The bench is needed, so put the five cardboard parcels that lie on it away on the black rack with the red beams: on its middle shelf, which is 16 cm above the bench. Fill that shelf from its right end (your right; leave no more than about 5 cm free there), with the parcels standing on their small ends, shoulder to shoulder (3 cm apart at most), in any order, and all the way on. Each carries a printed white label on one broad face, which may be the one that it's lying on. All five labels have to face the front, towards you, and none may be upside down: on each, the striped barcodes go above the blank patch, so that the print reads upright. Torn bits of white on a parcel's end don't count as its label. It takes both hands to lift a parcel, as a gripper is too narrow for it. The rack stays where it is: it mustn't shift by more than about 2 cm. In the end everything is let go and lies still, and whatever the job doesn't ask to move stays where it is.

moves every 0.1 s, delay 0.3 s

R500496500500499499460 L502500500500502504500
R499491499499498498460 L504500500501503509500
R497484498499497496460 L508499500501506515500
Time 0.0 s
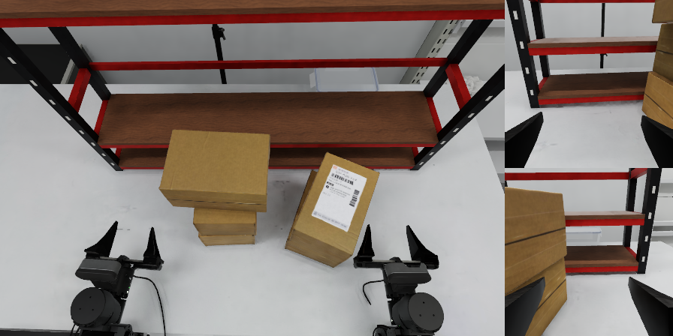C564 R571673300502501600600501497088 L423670298511503599599499489088

R497479498499496495460 L510499500502507518500
R496474497498495493460 L511497499503508520500
R495469497497494491475 L510495499504508520500
R494467497497493490495 L510496499504509520500
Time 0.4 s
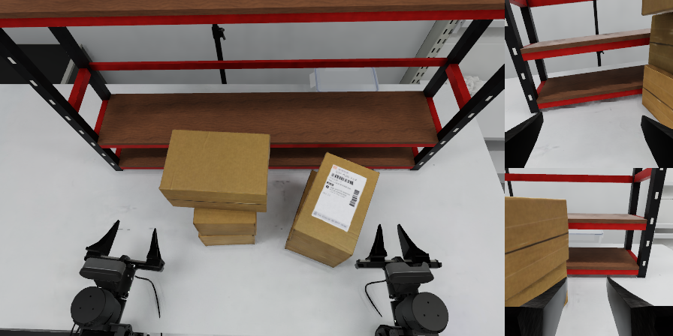C564 R571670300501502600600499499041 L424670298514504599599509485088

R493468497496493490500 L511494499505509520500
R491468497496492489500 L511492498506508520500
R491468497496492489500 L511491498507508520500
R489472498496492489500 L510491498507509519500
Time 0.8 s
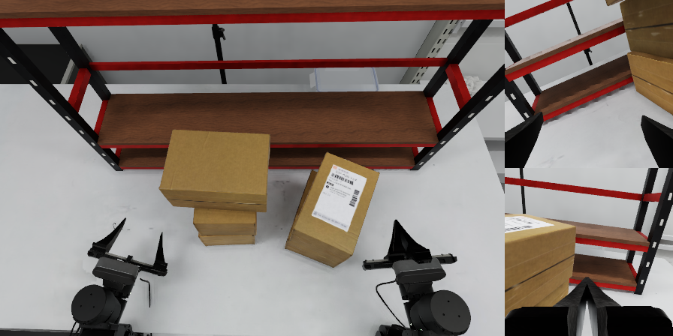C564 R570658299494505600599487507000 L429671298525507597590536475088

R488474498496492489500 L510491498508509519500
R486477499496492489500 L510490498509509519500
R485478500496492489500 L510490498509508519500
R485482502496494489500 L511491497508508519500
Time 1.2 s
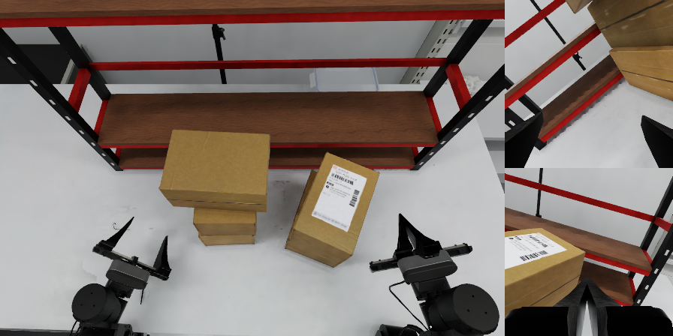C564 R567645298486511598595474517000 L433671297533508594575558469088

R485484503497495488500 L510491497509508519500
R492491502498497492500 L507492498506506512500
R494492502498498494500 L506492498506505510500
R491491502498497494500 L506491498506505510500
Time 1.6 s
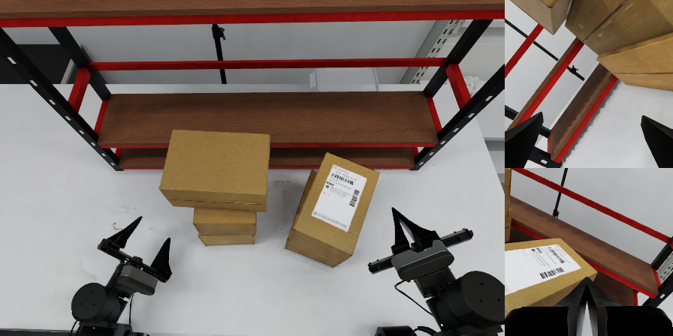C564 R559637299476518595588462529000 L436670296541509591555577468088

R490490503499497493500 L506491498507505511500
R495494502499498496500 L504492499505504507500
R496495501499499497500 L503492499504503505500
R495494501499499497500 L503492499504503505500
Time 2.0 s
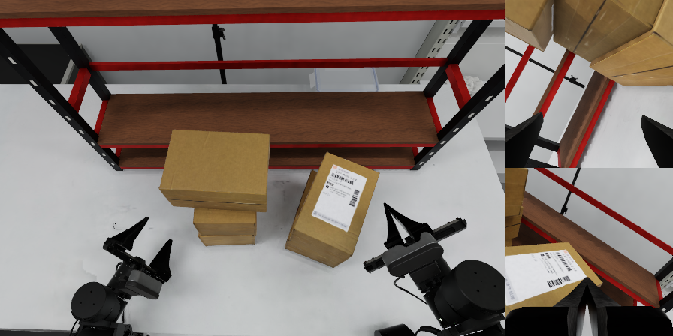C564 R556635299473522594583456534000 L438670296545510589543585469088

R494494501499498496500 L503492499504503506500
R495494502499498496500 L503492499505503506500
R495494501500498497500 L504492498505503505500
R495494501500499497500 L504492498504503505500
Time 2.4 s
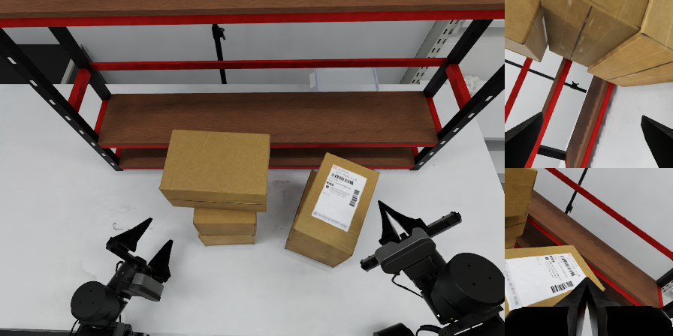C564 R553633300471526592579452538000 L440669295549510587533590471088

R497495501 L502494499502502503500
R500497501 L502494499
R501497500 L501494500
R501497500 L500494500
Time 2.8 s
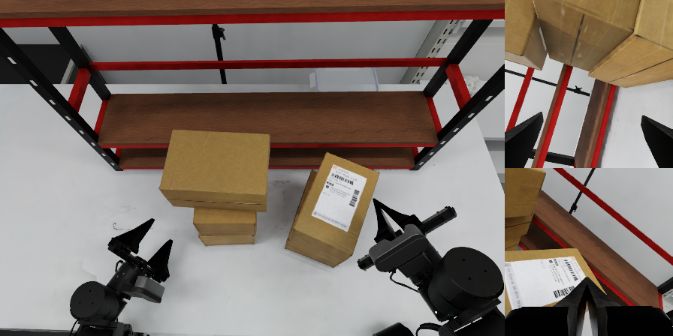C564 R550632301470528591576449541000 L440669295550509586527593474088

R501497499 L500494500
R501497499 L501496500
R501498500 L500497500
hold
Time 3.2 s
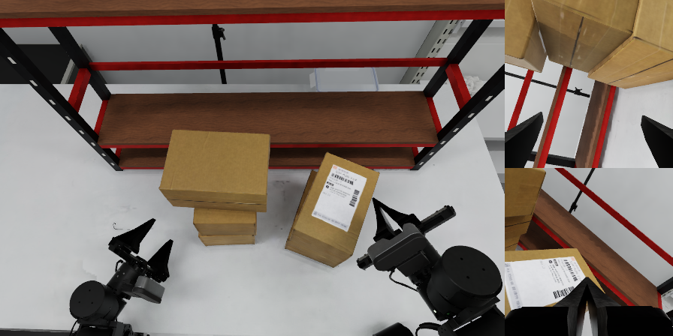C564 R550632301470528591575448541000 L441668295551510585525593474088

hold
hold
hold
hold
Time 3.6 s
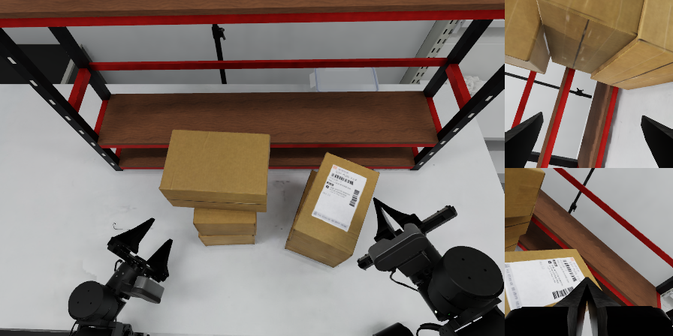C564 R550631301470528591575448540000 L441667295551509585525593475088

R493499502499498497500
R487497504499496494500
R480497507499494490500
R476497509499492487500
R472496510499491485500
R470495511499490483500
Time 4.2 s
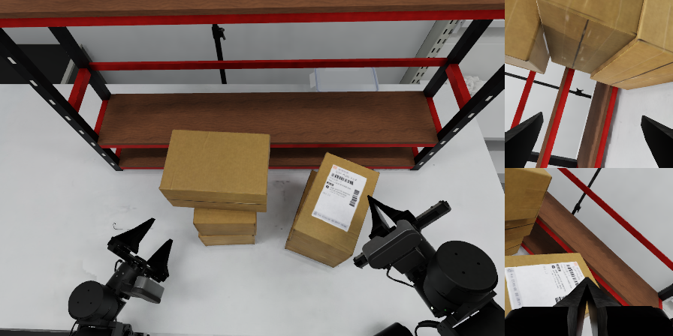C564 R548631302468530590573446543000 L441667294551509585525593475088

R469495511499490483500
R468496511499490483500
R468497510499490482500
R469496510499490482500
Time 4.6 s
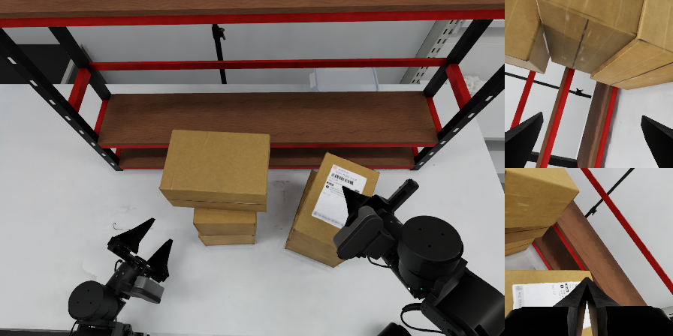C564 R535628306463538585554435553000 L441667294551509585525593475088

R482499506499494488500
R484501505499494490500
R482498506499493490500
R480499507499493489500
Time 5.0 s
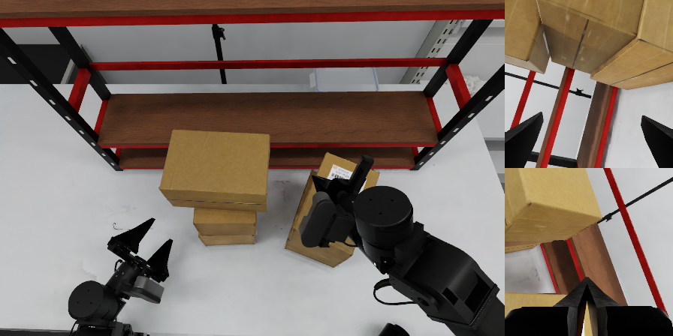C564 R523626310461547579534427559000 L441667294551509585525593475088

R488501503499496492500
R491501502500497494500
R491500503500496494500
R490500504500496494500
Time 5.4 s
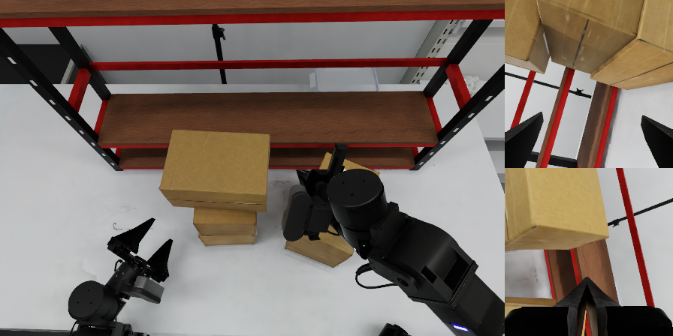C564 R516625313461553576519424563000 L441667294551509585525593475088

R491501503499497495500
R492501502499497495500
R492501502499497495500
R492502502499497495500
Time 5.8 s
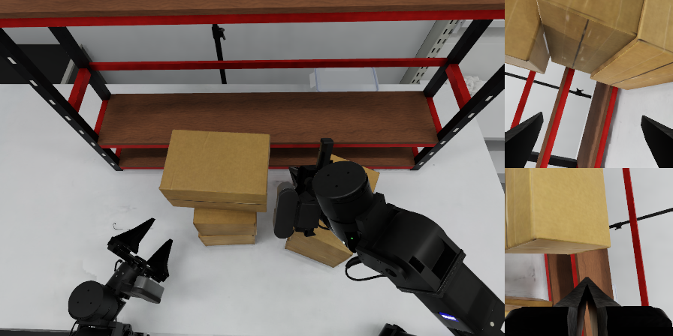C564 R513625314462555574512423563000 L441667294551509585525593475088

R493502502499497496500
R496502501500498497500
R498502500
R499502500
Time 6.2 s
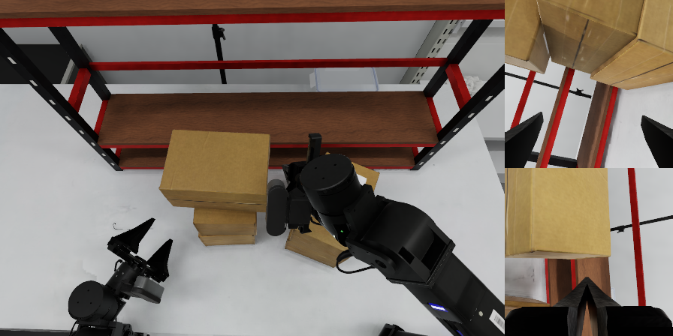C564 R510624315462558572506424564000 L441667294551509585525593475088

R499502500
R499502500
R499502500
R500502500
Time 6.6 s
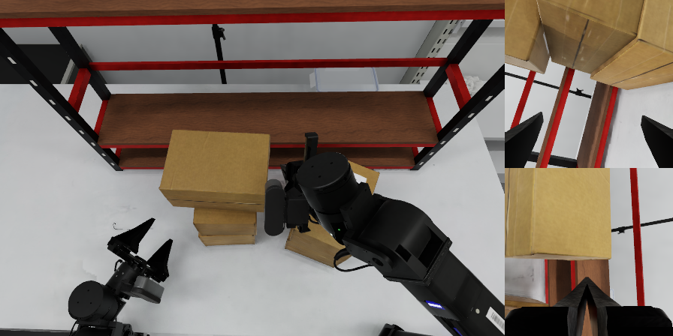C564 R509624315462558572504423564000 L441667294551509585525593475088

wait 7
R499507501501500500500
R499515501503500500500
R497523502506500500500
R495526503508500501500
R491525505509500501500
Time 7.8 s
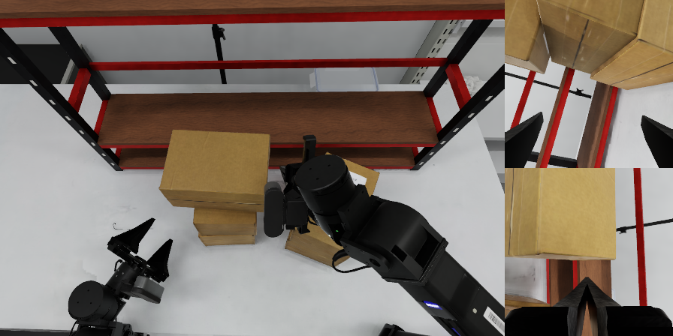C564 R509627315462559572503423564000 L441667294551509585525593475088

R490522505509501502500
R486508503506500503500
R482497502503499503500
R481494501502498503500
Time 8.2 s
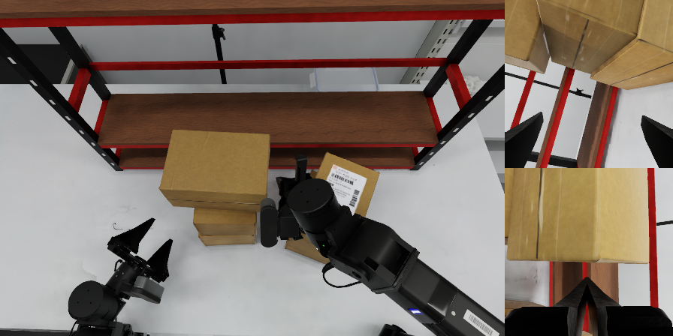C564 R508640315463554576501419558000 L441667294551509585525593475088

R481495500501498503500
R477495498500497504500
R477495498499497504500
R481494498499497504500
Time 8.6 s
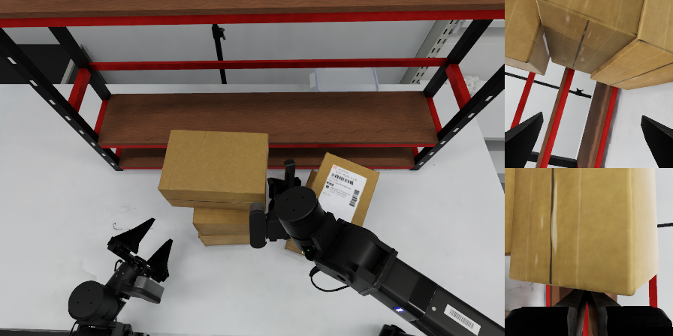C564 R503642316464550578502416555000 L441667294551509585525593475088

R487495498500498504500
R491495498500498503500
R491495498500498503500
R495496499500499503500
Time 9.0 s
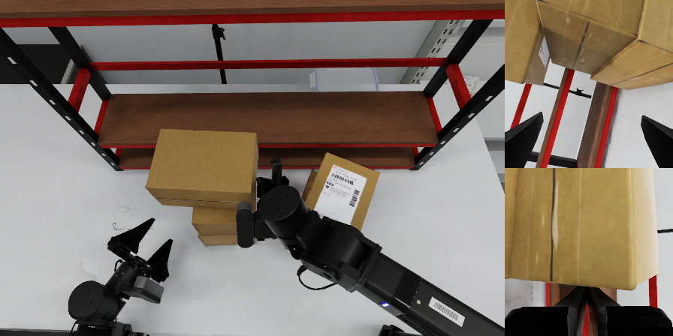C564 R498641317462550578501416555000 L441667294551509585525593475088

R499496499
R502496500500500502500
R504497500
R504498501500501501500
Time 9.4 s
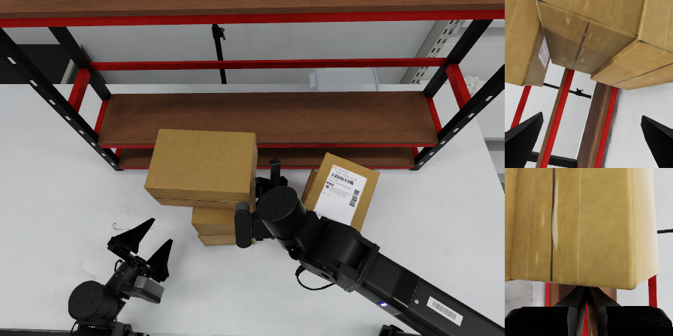C564 R498641317463550578502416555000 L441667294551509585525593475088

R502499500
hold
hold
hold
